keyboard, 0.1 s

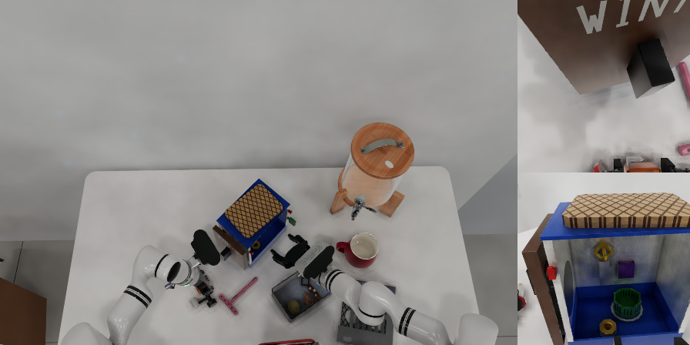R 60 1241 377, -55 59 59, 74 0 67, 59. L -161 1298 294, 18 98 11, 54 0 -84, 46. Camera 1328, -1 90 44, 100 1 0

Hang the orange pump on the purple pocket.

L> f1
